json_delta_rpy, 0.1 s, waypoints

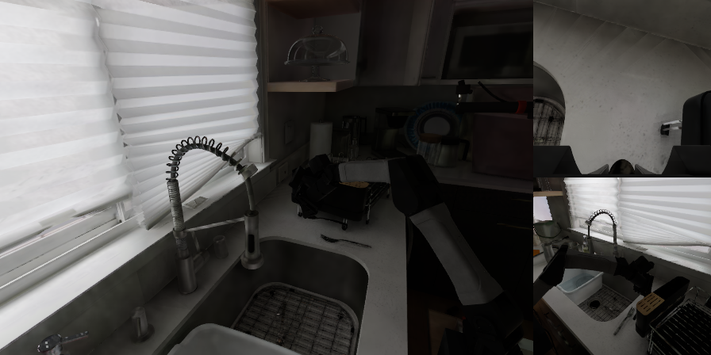R 493 -344 73, 66 -18 -73, 4 -96 28, 25. Camera 239 524 565, 40 -84 -36, -90 -42 -2

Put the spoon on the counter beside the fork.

{"arm": {"position": {"x": -4.5, "y": 0.0, "z": -24.5}, "rotation": {"roll": -0.9, "pitch": 2.3, "yaw": 0.5}, "grip": 0.00}}
